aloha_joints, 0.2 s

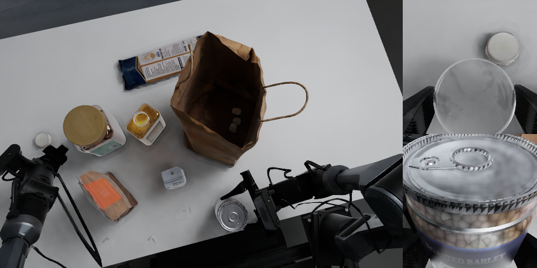R joints 37 111 -13 -75 -63 -4, 111 -52 60, -11 89 -44, 99 13 1, 70. L joints 1 98 -43 54 21 -78, 350 390 50, 43 33 -84, 57 -82 -2, 70. Camera 204 15 791, 16 -6 -99, -25 -97 2
[0.011, 1.702, -0.756, 0.942, 0.368, -1.369, 0.70, 0.641, 1.934, -0.218, -1.315, -1.107, -0.074, 0.70]

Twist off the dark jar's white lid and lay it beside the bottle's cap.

[0.016, 1.747, -0.727, 1.043, 0.307, -1.504, 0.59, 0.609, 1.992, -0.205, -1.304, -1.141, -0.133, 0.57]
